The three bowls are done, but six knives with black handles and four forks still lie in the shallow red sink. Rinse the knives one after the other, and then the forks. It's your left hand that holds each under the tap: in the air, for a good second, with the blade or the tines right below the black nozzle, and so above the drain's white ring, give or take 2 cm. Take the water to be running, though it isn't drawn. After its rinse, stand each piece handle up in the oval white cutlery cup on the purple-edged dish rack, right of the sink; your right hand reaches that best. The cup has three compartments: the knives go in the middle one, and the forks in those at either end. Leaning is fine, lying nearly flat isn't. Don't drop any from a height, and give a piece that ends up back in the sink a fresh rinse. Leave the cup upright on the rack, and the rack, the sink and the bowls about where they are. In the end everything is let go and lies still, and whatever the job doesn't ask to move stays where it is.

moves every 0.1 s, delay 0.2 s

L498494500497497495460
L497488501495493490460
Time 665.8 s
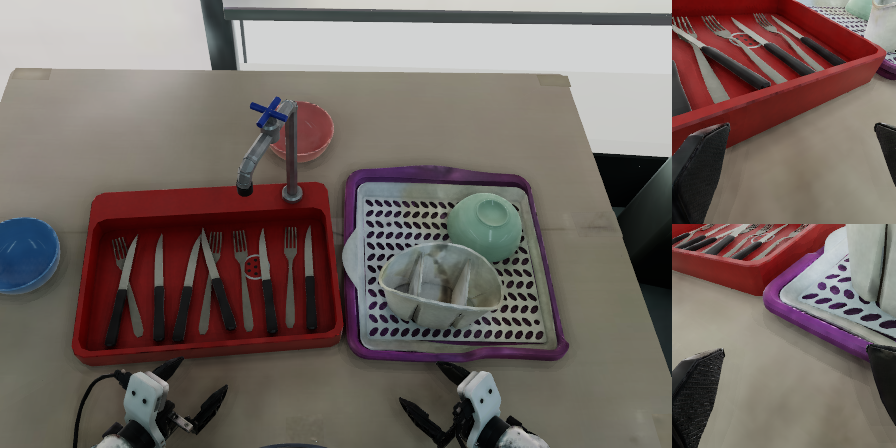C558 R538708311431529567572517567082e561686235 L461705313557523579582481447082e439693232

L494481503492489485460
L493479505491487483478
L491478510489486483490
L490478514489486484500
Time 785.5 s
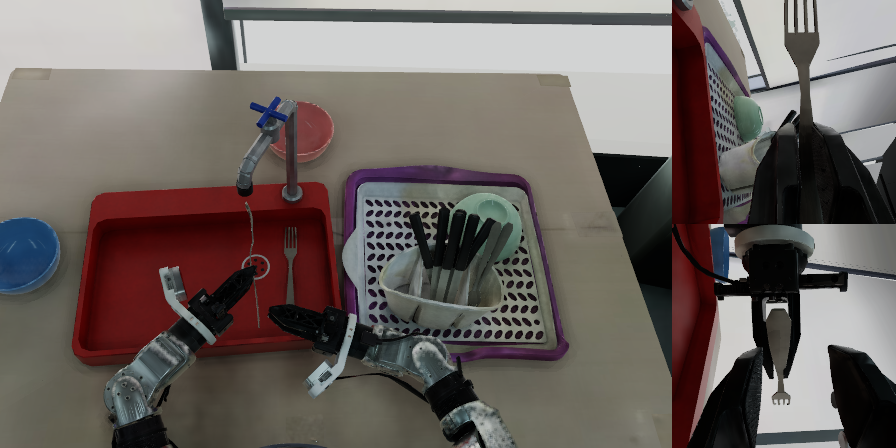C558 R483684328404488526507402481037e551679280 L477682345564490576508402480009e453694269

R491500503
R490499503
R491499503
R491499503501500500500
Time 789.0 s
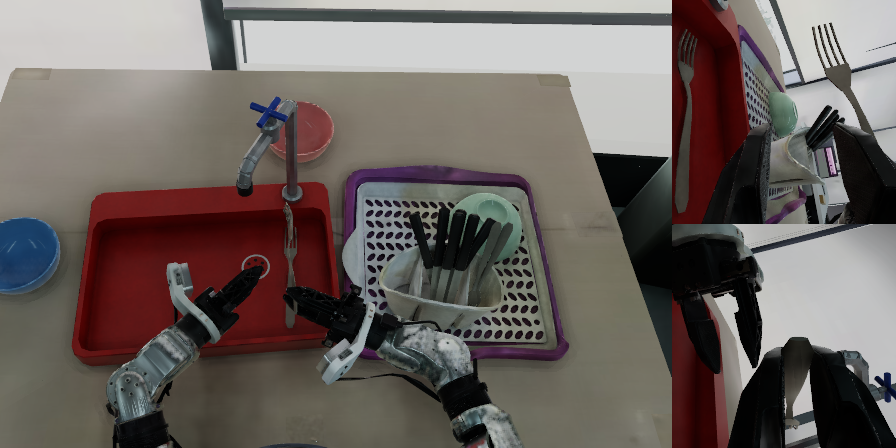C558 R490674331407482533525405517014e554679278 L479687346563509577529405487034e453693270

R518478509478504512490 L507510504497500519500
R517479509478504512490 L507510504497499519500
R516480510478504511490 L507510505497499519500
R515481511477504511490 L507510505496499519500
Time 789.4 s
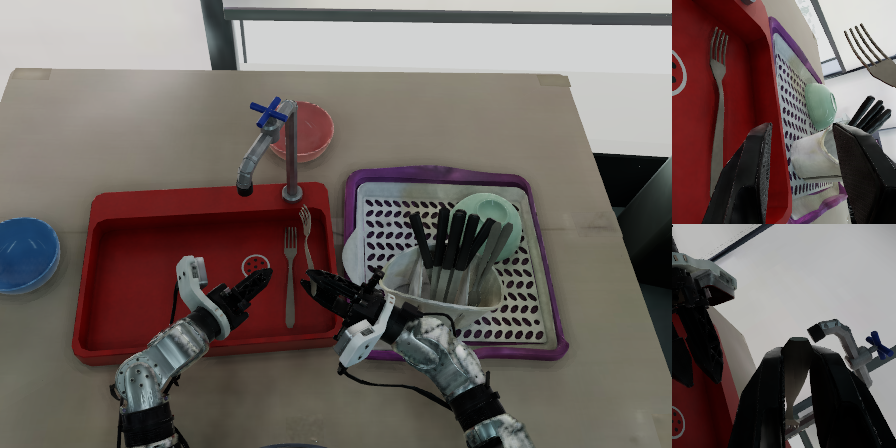C558 R496666334412480542538416538014e558679275 L481691347559526576549413492034e453692273

R515482511477505510490 L507510506497500519500
R515483511478505510490 L508510506497500519500
R517485511478506509490 L508511507497500520500
R518486511478507509490 L508510507497499519500
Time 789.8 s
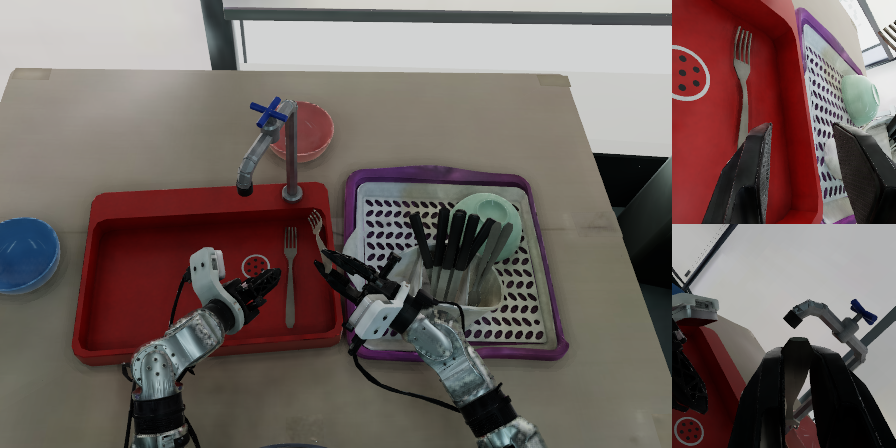C558 R500659337417481552550434556014e561676274 L484695349551542575567426496034e455690276

R520485510478509508490 L507510508497499519489
R522485511479510507490 L507510508498499519489
R524487511479511506490 L506510508498499520493
R525489511479511505490 L506510508498499520500
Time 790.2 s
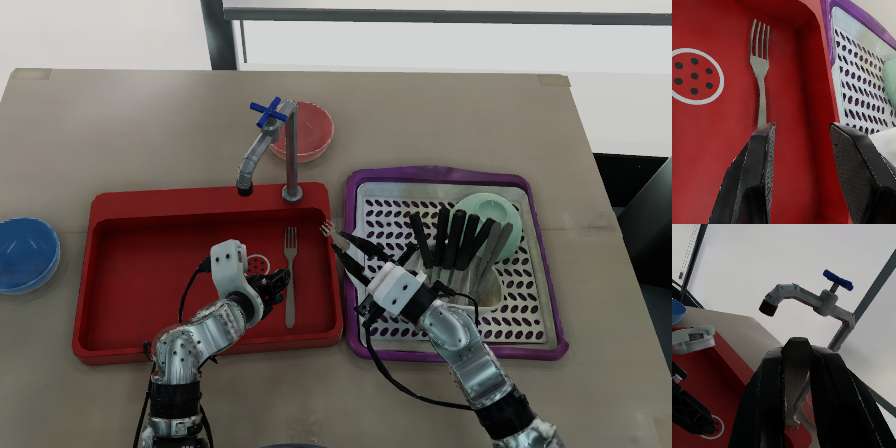C558 R506654341423489563561456566014e565672274 L487698351541555573581442498028e457687279

R528491510479513504490 L505509507498498520500
R529493510479514503490 L503509507499498519500
R531495510480515502490 L502508506499498519500
R532497510480515501490 L501507505499498519500
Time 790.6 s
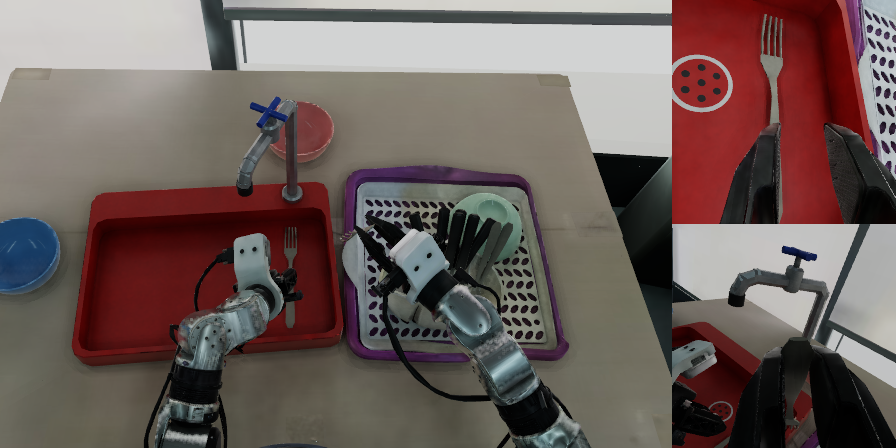C558 R513650344433502574571476566014e567665275 L489702353527565571592462500024e461683283

R526500508486511501490 L500503504500498513500
R524501506488510501490 L500502503500499512500
R524501506490511500490 L499501504500499511500
R524498507490511499490 L499501504500499512500
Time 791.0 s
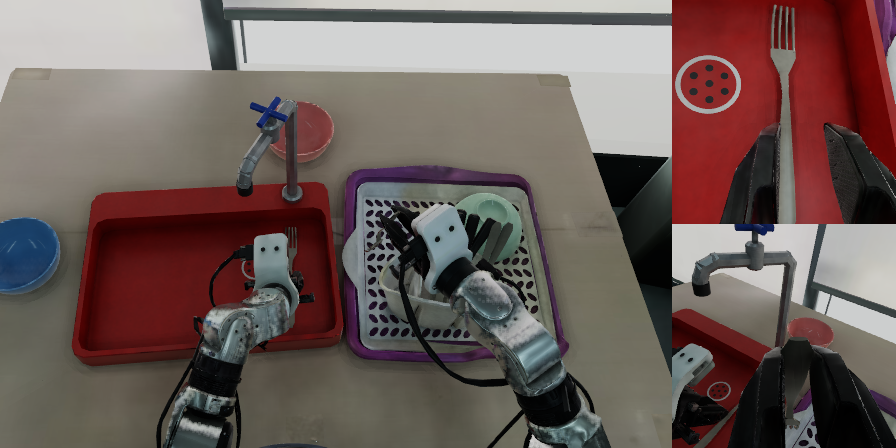C558 R521649347443517580580489559014e568659277 L490706354514571569598479502024e464681285

R520499506492509500490 L500500503501499509500
R518501505493508500490 L499499503501499507500
R517503504494507499490 L500497503501499506500
R517501504495507499490 L500496503501499506500
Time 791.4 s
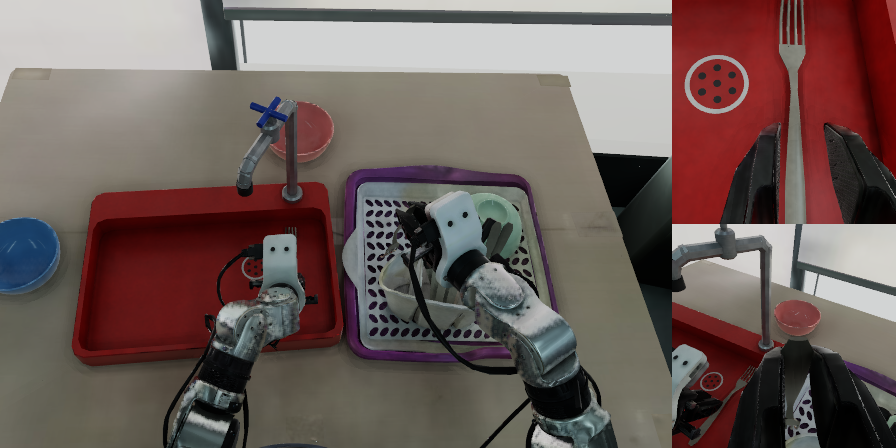C558 R525648348450525583585493553014e568655278 L490708354506573568599490502024e466679286

R517501505494507499490 L500497503501499506500
R516502504494507499490 L499497503501499505500
R515502504495506499490 L499497503502499505500
R512503503496505500490 L500495503502500504500
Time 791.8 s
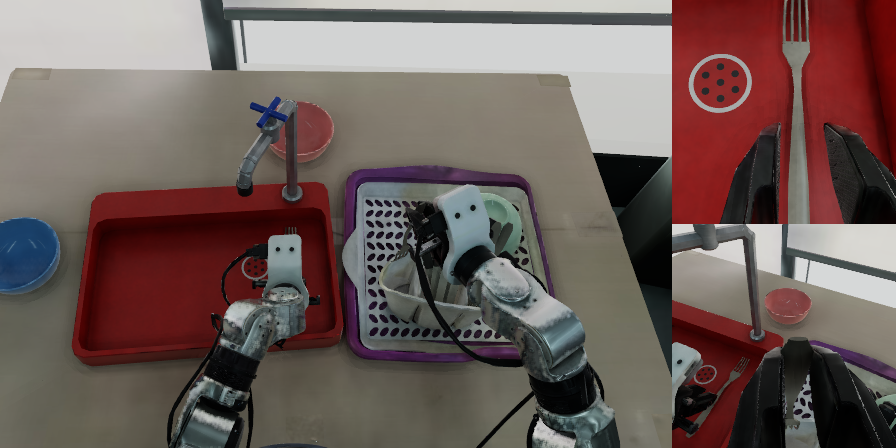C558 R529648349456531584588496548014e567653279 L490709354501574567600496503024e467678287

R509501503498503500490 L500494503502500503500
R507500502 L500494503
R507500502 L500494503
R507500502 L501494503
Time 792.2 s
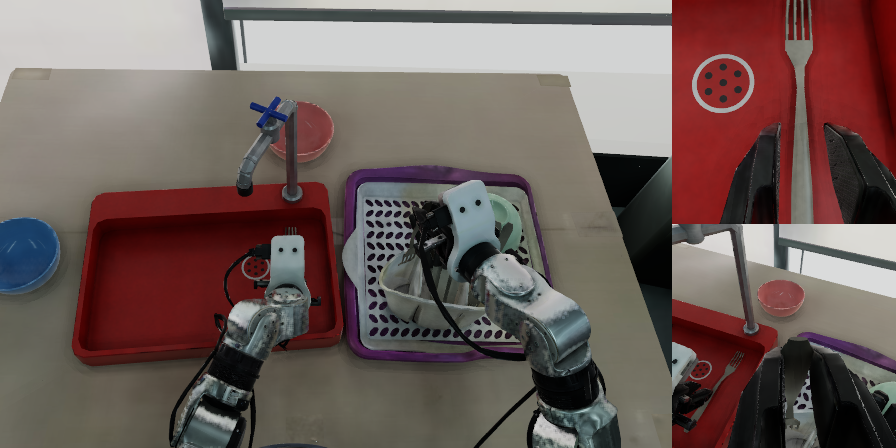C558 R531648349459535584589497545014e567651279 L490709354499574567600499503024e468678287

R507500503 L501496502
R506500502 L500498501
R504500502 L500498501
R502500501
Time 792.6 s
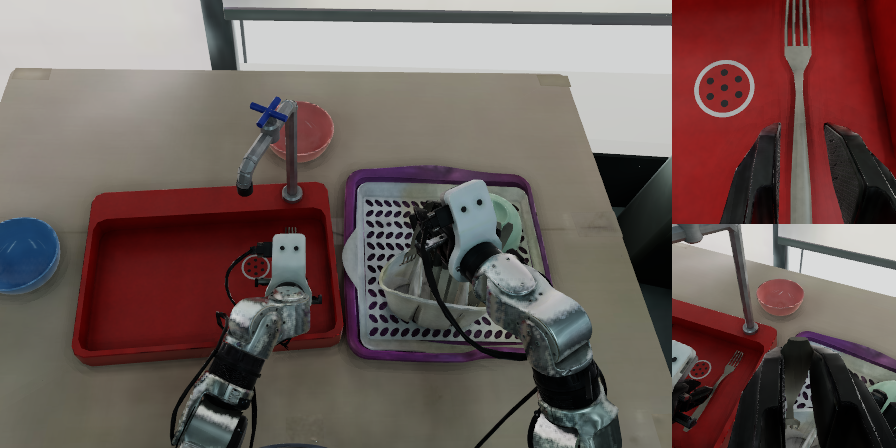C558 R532648349459535584589497545014e567651279 L490708354498573568600500503024e468677287

hold
hold
hold
hold
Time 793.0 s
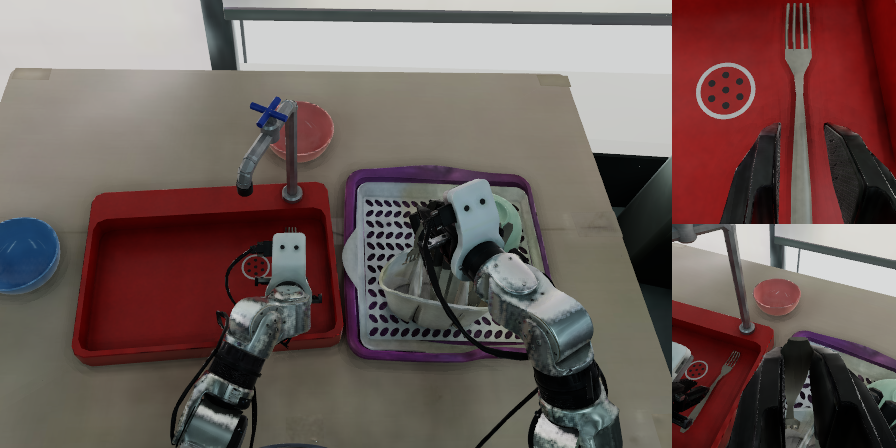C558 R533648350460535585590497544014e567651279 L490708355498573569600501503024e468677287

R502509503496505501490 L500508500
R504519506493510501490 L500515500500501499500
R506530509488514502490 L500523500
R506535510486515502490 L499526500
R508537513484516502490 L499522501
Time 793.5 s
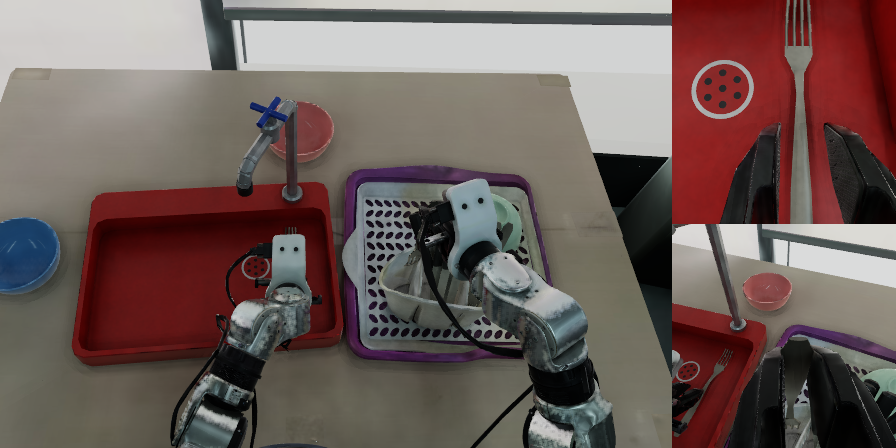C558 R534652352467539586593499536014e566653281 L490710355498573569600500503024e468677287

R507537514484516502490 L499518500
R507538515483514501490 L499511499
R508536515483513501490 L500506498
R507530513486510500490 L500504498
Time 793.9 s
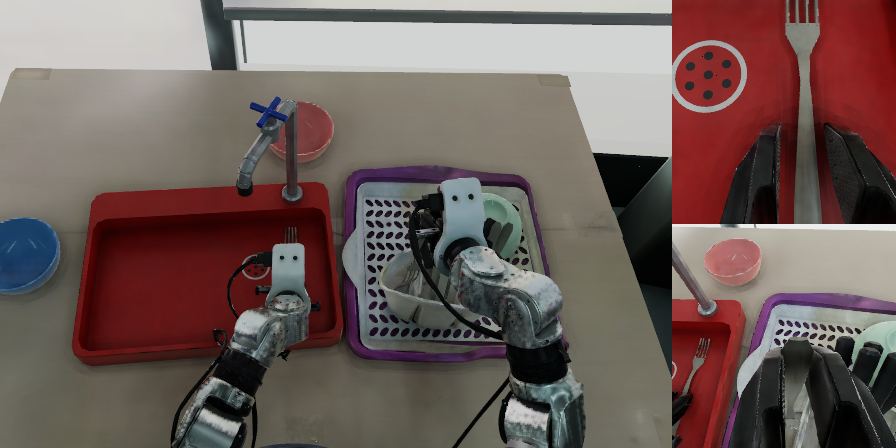C558 R537663356481551584598506519014e561656285 L490716355498573569600500503024e468679286

R507526510488508499490 L500504498
R503514505493504499525 L500504498499501500476
R501507502497502498525 L499504498499500500476
R498501500499500498520 L499504498499500501488
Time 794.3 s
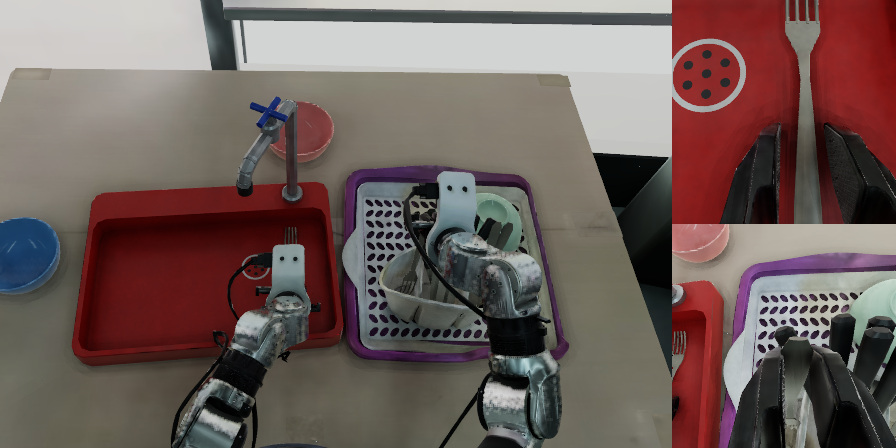C558 R539674361491565575599510503016e555654289 L490717355499572569600499502018e468679286

R496499500 L498504498499500501491
R495500500 L499504498499500501491
R495499500 L499503498499500501491
R496499500 L499503498
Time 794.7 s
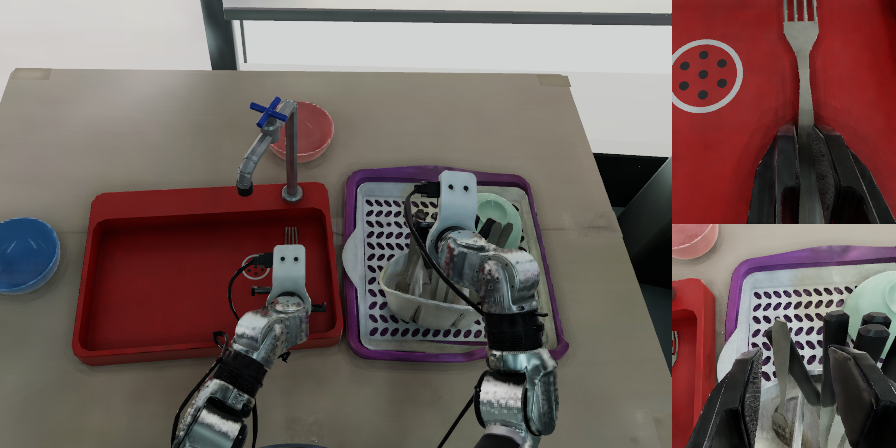C558 R540675361493567574600510501038e555654290 L490717355499572569600499502010e468679286

R496493491505495498500 L499494498500500494491
R496488483510492496500 L499485498500501487491
R492482477516488494500 L500476498501501479491
R488477477519486493500 L502468500502501475491
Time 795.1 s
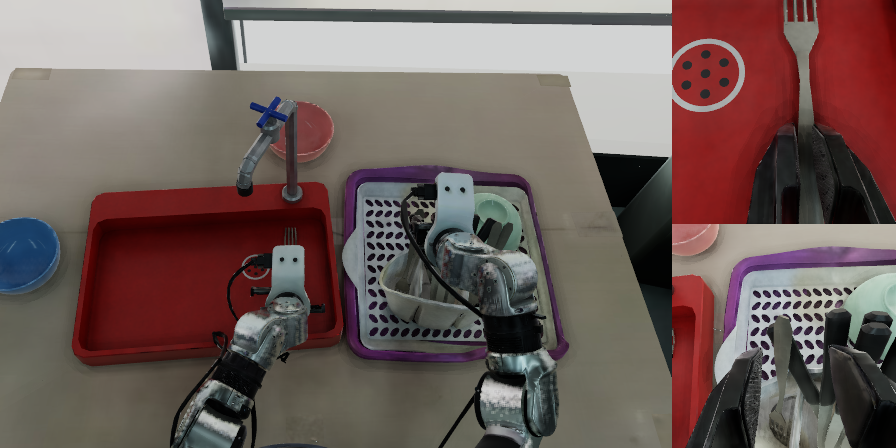C558 R540675359493566575600506503038e556655289 L489717355500572569600498502010e467680285

R486478479520485493500 L505462501505501473491
R486480481520486493500 L504462500505502473491
R485483483520486493500 L501465498505502473491
R486484484520487493500 L499466497505501473491
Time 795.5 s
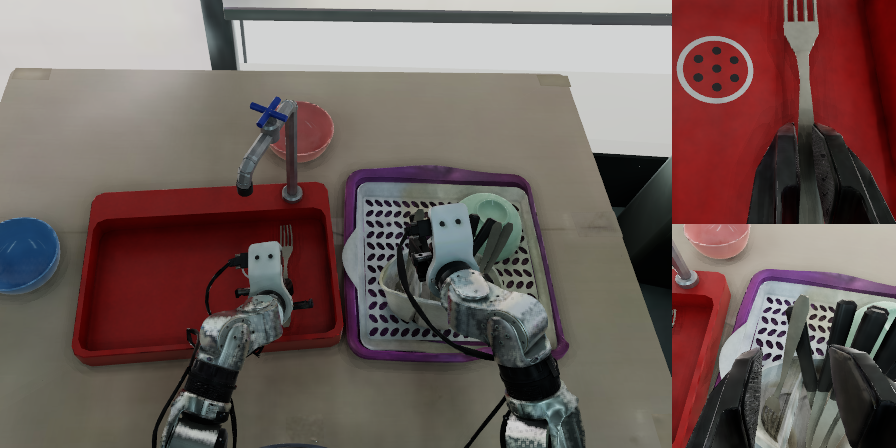C558 R537672351485552584598495520038e564662281 L488710353518570569596474502010e462683283

R487485485520487492500 L498469495505501473491
R487486486520487492500 L497470494505501473491
R487488487521487492500 L495472493505501473491
R486489487521486492500 L494472492506501473491
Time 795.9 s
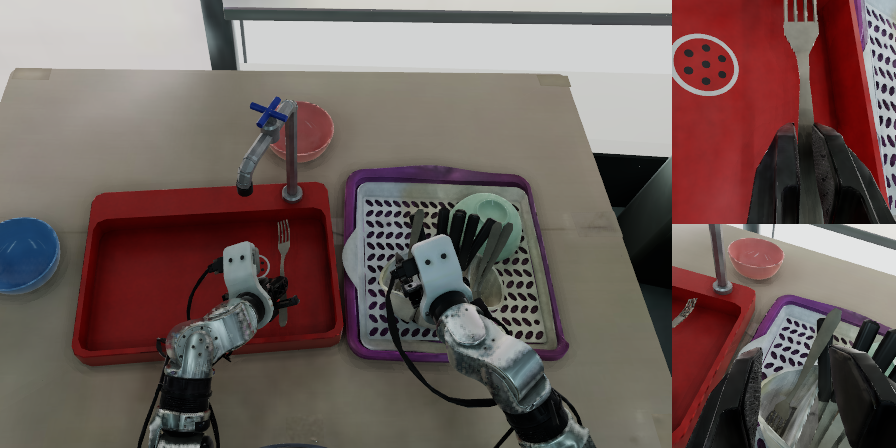C558 R531669345473536589592482535038e568666273 L487704350537561570585448501010e458687280

R485491488520486491500 L493473493507501473491
R484492488520486490500 L492471494508500473491
R484494488519487490500 L492471495508500474491
R484496488519487490500 L492470495509500474491
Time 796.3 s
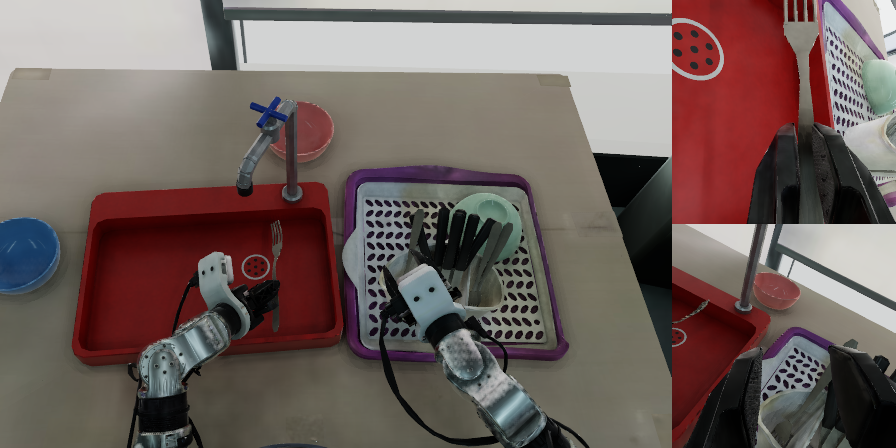C558 R526668341462521590584468543038e571668266 L485700347551548572569428499010e455690275

R484497488519486490500 L491471495510500474491
R484499488519486490500 L491471495510500474491
R485502489518487490500 L489470497510499474491
R484504489518487490500 L489470498510499474491
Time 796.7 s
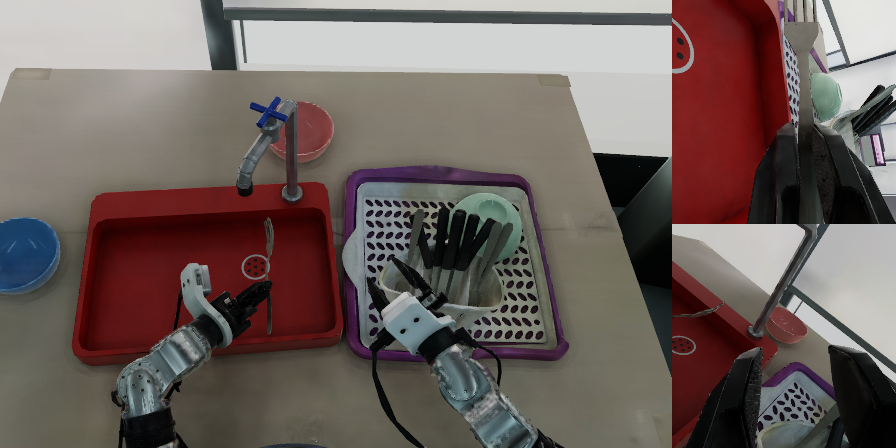C558 R520666336447505584570447548038e572670261 L482693344562524574543410493010e453693270

R484506489518487489500 L489473498510499476491
R484508489517487489500 L490474498509499477491
R483510489517488489500 L492480499507499484491
R483510490517488490500 L495485500505499491491
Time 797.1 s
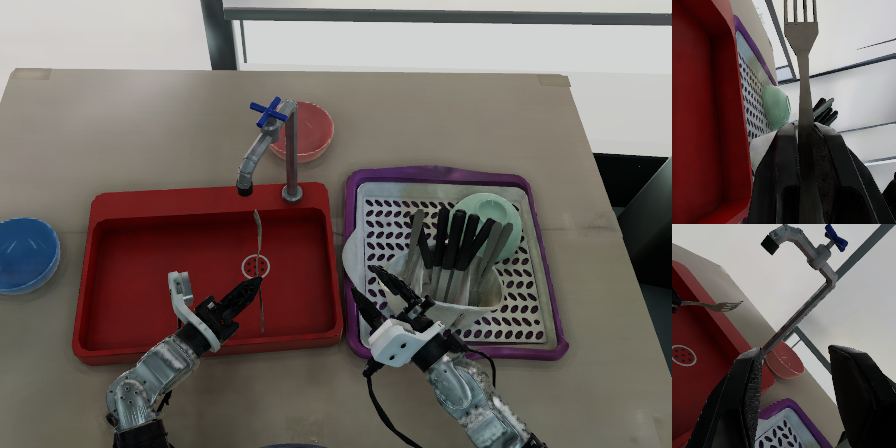C558 R514667333434494575556430544038e571673261 L479687343565500576519403485010e453695268

R483511491518488490500 L497489500503499496491
R483512491518489489500 L497491501503499497491
R483515492518489489500 L497491501503499497491
R483517493518490489500 L497491501503499497491
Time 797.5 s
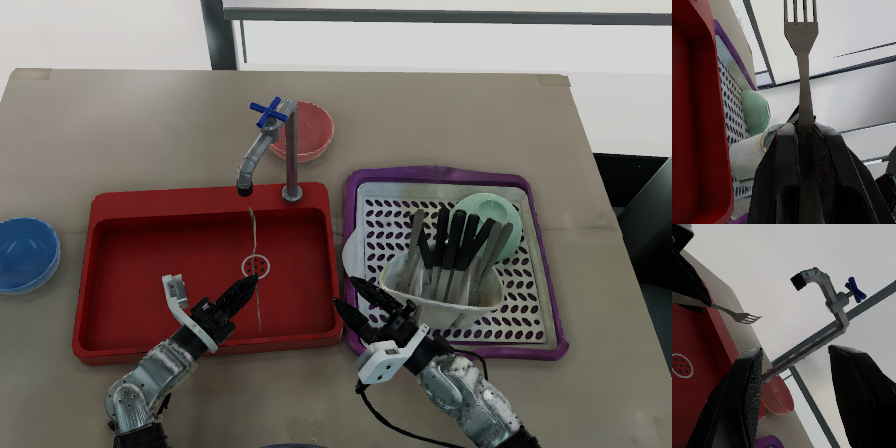C558 R507669330422487562541415534038e568675263 L478685342564493576510402482010e453695267

R483520495518490490500 L498493501
R483522495518491489500 L499494500
R482524497518491489500 L500496500
R481524498518492490500
